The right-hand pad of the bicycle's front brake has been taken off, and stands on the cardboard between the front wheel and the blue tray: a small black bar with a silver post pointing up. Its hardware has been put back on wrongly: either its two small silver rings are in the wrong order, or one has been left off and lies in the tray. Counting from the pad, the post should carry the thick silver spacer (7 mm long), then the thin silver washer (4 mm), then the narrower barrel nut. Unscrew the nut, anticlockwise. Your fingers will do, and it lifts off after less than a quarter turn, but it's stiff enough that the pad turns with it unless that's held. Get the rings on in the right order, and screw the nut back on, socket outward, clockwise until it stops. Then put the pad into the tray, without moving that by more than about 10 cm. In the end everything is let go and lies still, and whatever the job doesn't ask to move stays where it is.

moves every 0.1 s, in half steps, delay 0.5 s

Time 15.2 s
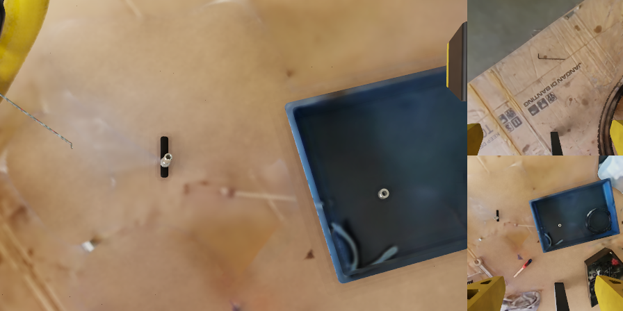C570 R599705333496597523600503506066 L376655322499590543600501501094

R472562503494504499500
R470560505494504499494
R466560506496504499494
R458574505492504499500
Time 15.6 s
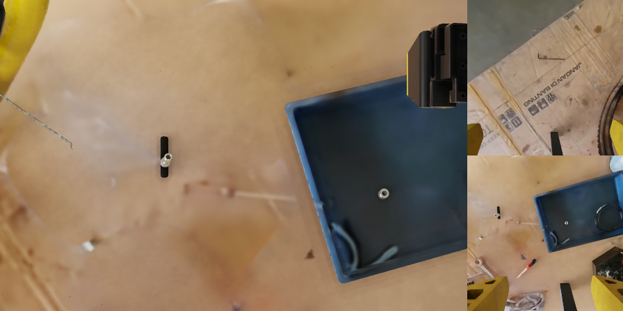C570 R593716334496598519600503505060 L376655322499590543600501501094

R470560501494504499500
R470558503494504499494
R464558506496504501494
R456574505492504499500
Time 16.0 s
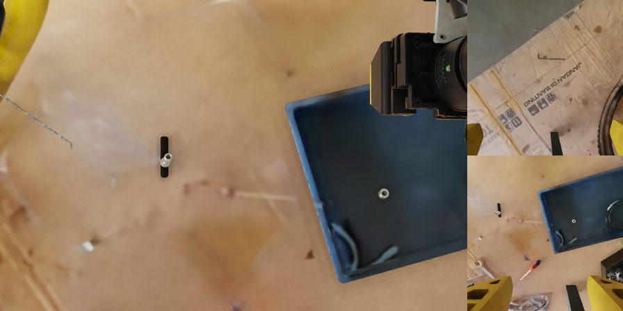C570 R588726334496599515600503505055 L376655322499590543600501501094

R464556506494502501500
R462552513496504503494
R458552513497504505494
R449570511492502503500
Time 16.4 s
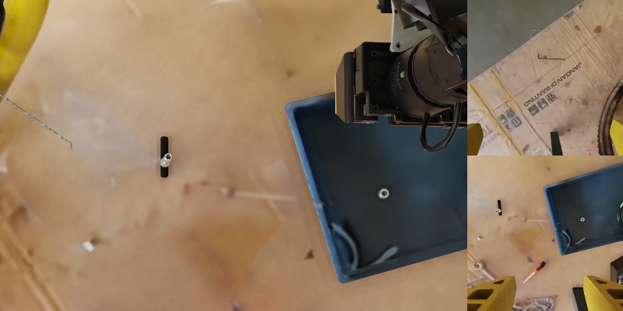C570 R584736334497599511600502504051 L376655322499590543600501501094

R460556503492502501500
R462556502492502501494
R458558505492504501494
R452572506490504502500
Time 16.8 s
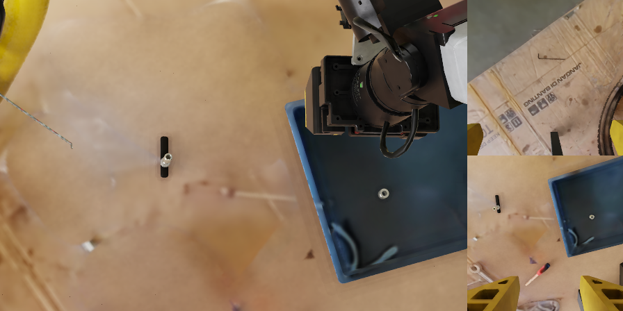C570 R579748334498600506600501504044 L376655322499590543600501501094

R463558498490502502500
R464558494490502502495
R463562496490502502495
R453576500490502502500
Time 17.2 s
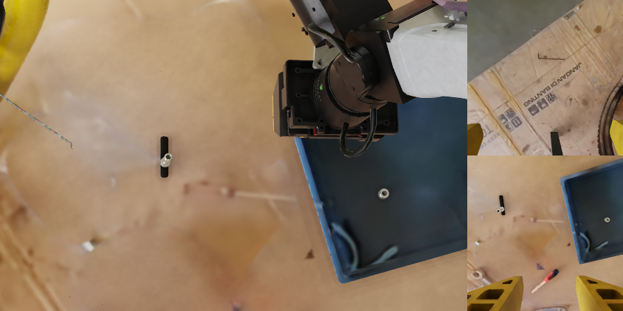C570 R573758335498600503600502504038 L376655322499590543600501501094

R466562491490502500500
R468560489492502499500
R464562492494502499500
R457576497
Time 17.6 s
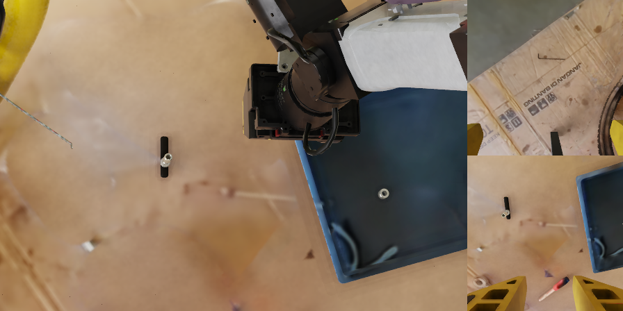C570 R567768337498600500600502503033 L376655322499590543600501501094

R468564491494502499500
R472564489494502499500
R470560491494504499500
R467564495
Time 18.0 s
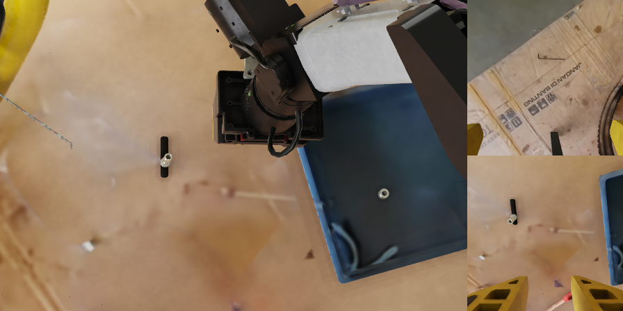C570 R562777337497600498600503503032 L376655322499590543600501501094

R472562489
R485544484493502497500
R489536486495502497500
R490530488495502497500
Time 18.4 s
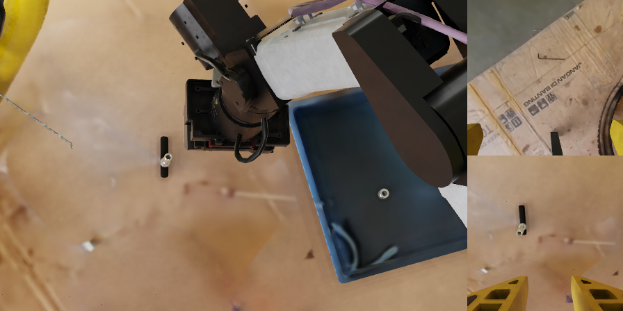C570 R556788338497600497600503503032 L376655322499590543600501501094

R488532488
R491530485495500497500
R499526484493500495500
R499524484493502495500
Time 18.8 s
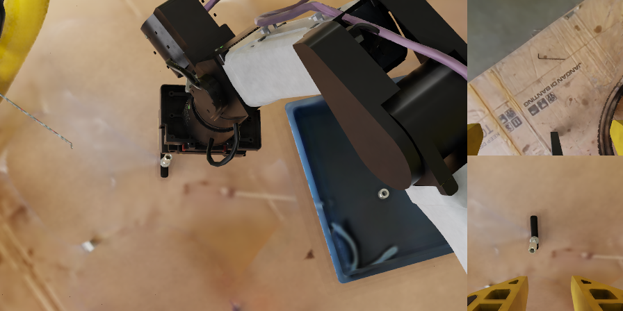C570 R551797339496600497600504503032 L376655322499590543600501501094

R500524486493502495500
R501524482493502495500
R504522477493500495500
R504520477493500493500
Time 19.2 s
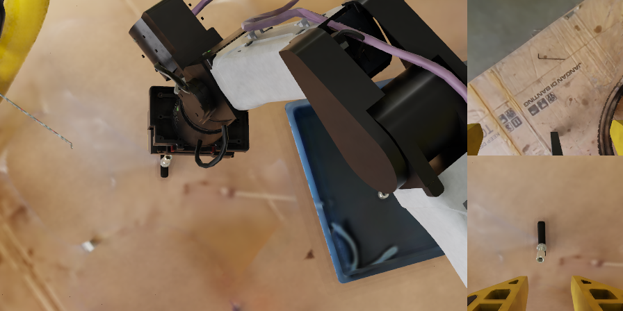C570 R549800339495600498600505503032 L376655322499590543600501501094

R505518479493500495500
R505514481493500495500
R509512480493500495500
R509512480493500495500
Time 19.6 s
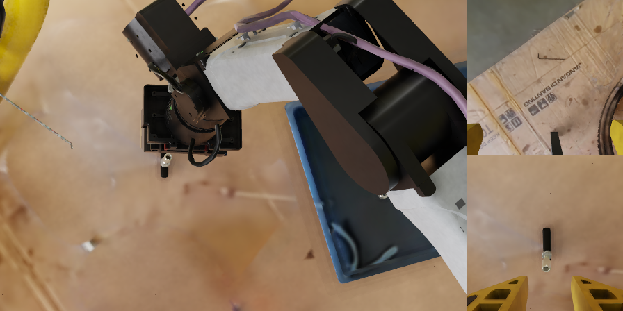C570 R547802340495600499600505502032 L376655322499590543600501501094

R509512480493500495500
R507510483493500495500
R506506487493500495500
R503502491
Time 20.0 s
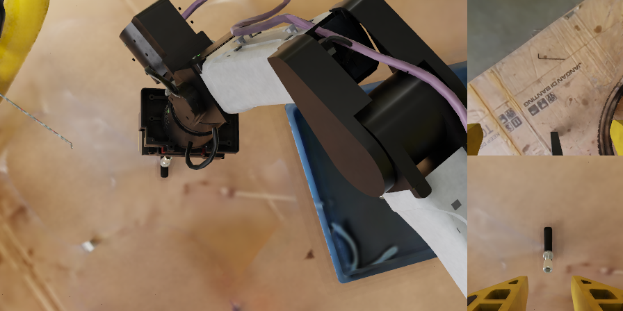C570 R547803340495600499600505503032 L376655322499590543600501501094

hold
hold
hold
hold
hold
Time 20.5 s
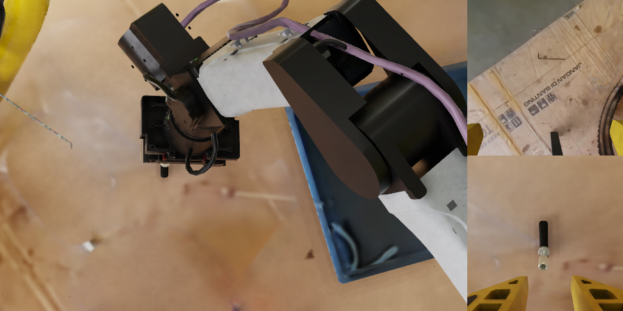C570 R548804338497600496600503502032 L376655322499590543600501501094

hold
R496512503
R494520501
R496528501
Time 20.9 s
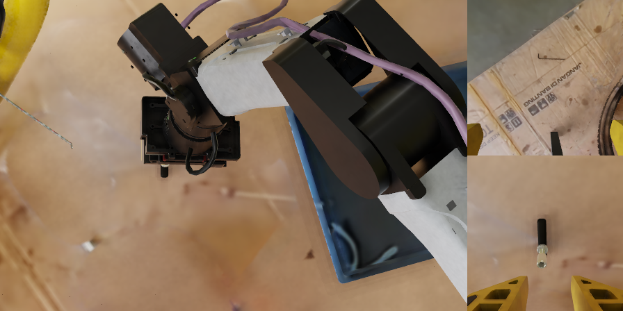C570 R548804337498600495600502502032 L376655322499590543600501501094

R497526496
R498518498
R494514503
R493512505
R495514505
R498514500
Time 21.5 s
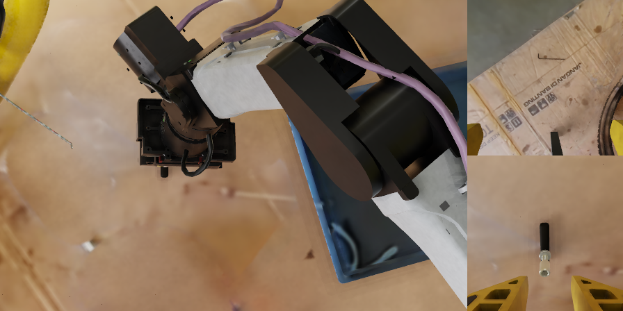C570 R548807337498600495600502502032 L376655322499590543600501501094

R498512498
R498508500
R496502503
R497500505
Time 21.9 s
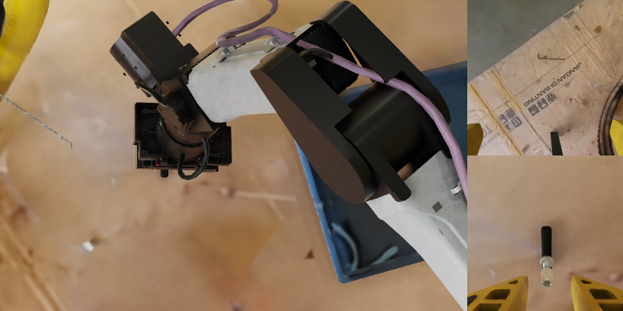C570 R547810337498600495600502502032 L376655322499590543600501501094

R497500505
R497500505
hold
hold
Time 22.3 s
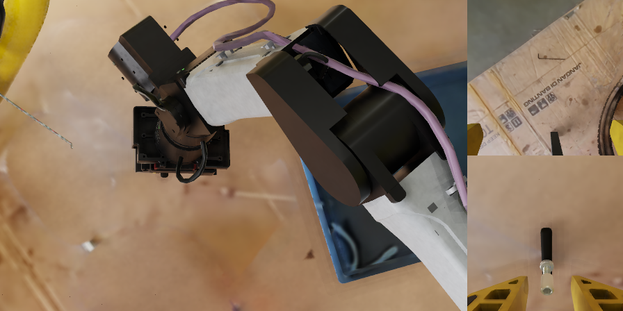C570 R547812337498600494600502502032 L376655322499590543600501501094

hold
R500502500502500502468
R500500502502500502468
R500500500502500502488
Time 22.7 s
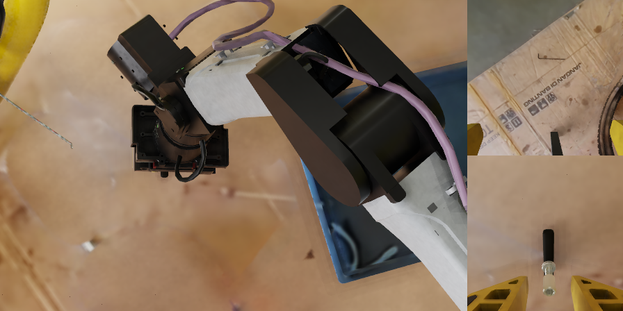C570 R547812337498600495600502502032 L376655322499590543600501501094

R500500500500500500493
R502500500500500500493
R502500500500500500493
R513514484498500498493
R527528469493500495493
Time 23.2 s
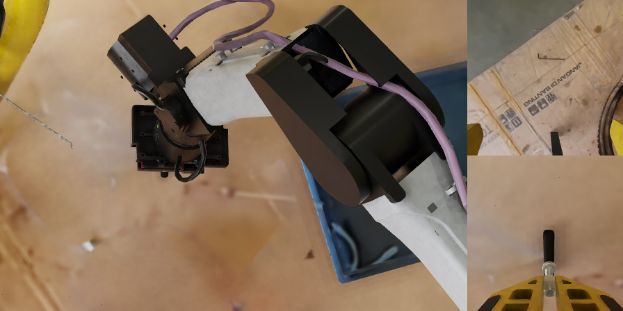C570 R547812337498600495600502502008 L376655322499590543600501501094

R537538455490500491493
R547548441486500488493
R547548443486486488493
R547546443484470489493
R547546443484456490493
R547546443484446490493
R547546443484442490493
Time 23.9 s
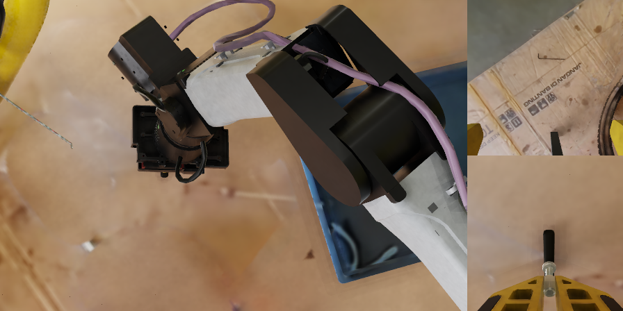C570 R547812337497600496600503502008 L376655322499590543600501501094

R549546443484440489493
R550546445484438489493
R550546445484438489493
R550546447486436488493
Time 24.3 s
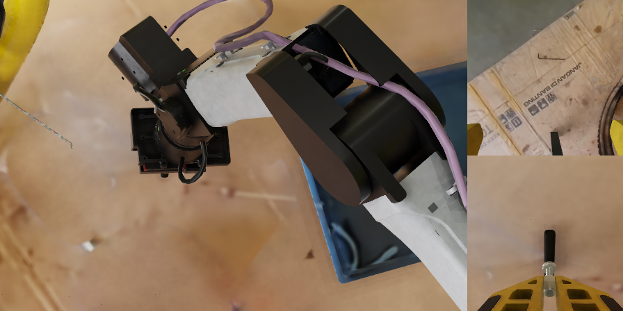C570 R546812337497600495599503509008 L376655322499590543600501501094

R550546447486436488493
R548544449486436488493
R547542452486436488493
R545542452488438490493
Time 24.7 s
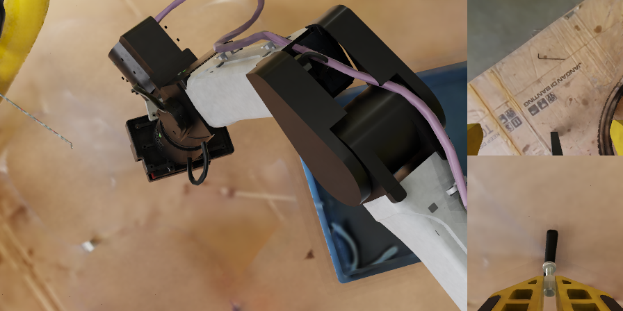C570 R545812337497600494593504536008 L376655322499590543600501501094

R545540454488438490493
R541538457488438490493
R538536461488438490493
R535530466490438491493
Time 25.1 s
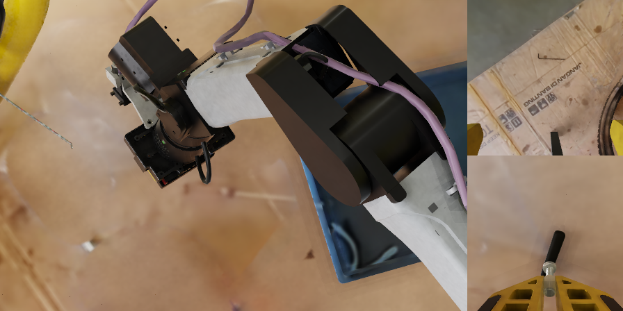C570 R545812337499600494580505560008 L376655322499590543600501501094

R530526473493438493493
R525522478493438493493
R520516485495438495493
R511508494497438496493
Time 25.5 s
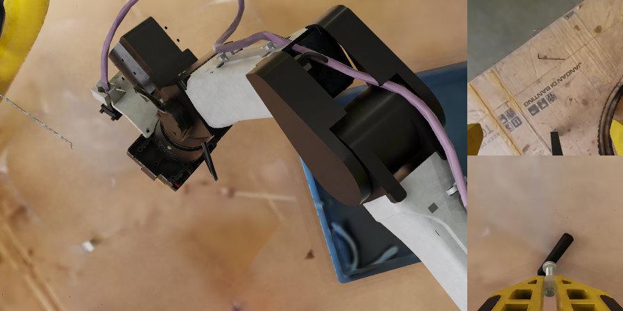C570 R544812338500600494561505579008 L376655322499590543600501501094

R503500504502438498493
R505500503502454498493
R504500501500470498493
R504500501500482498493
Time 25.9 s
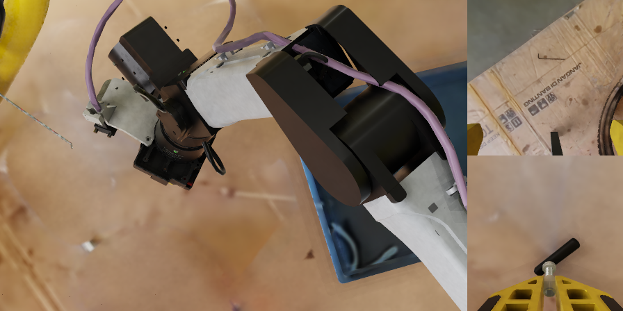C570 R544812337501600494538505592008 L376655322499590543600501501094

R504500501500490498493
R504500501500492498493
R504500501500494498493
R505500503
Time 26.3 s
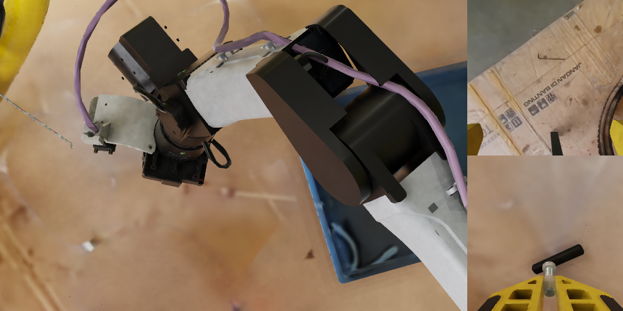C570 R543812337502600495515505599008 L376655322499590543600501501094

R505500503
R494476513
R484450523
R484438523
